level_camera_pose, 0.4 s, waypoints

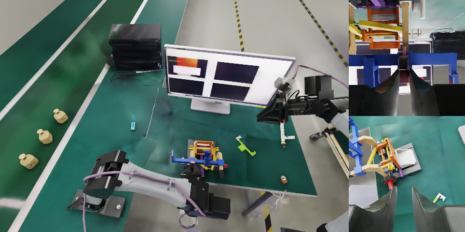R 326 589 446, -89 38 24, 34 23 91, 21. L 68 702 289, 5 70 72, -100 -1 9, 13. Camera 869, 0 79 61, 100 0 0
R581647362411538524534523591021 L517675322505570572400499509013

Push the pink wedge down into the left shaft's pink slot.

R583651362413542526539526588021 L517676322506570571400499509024
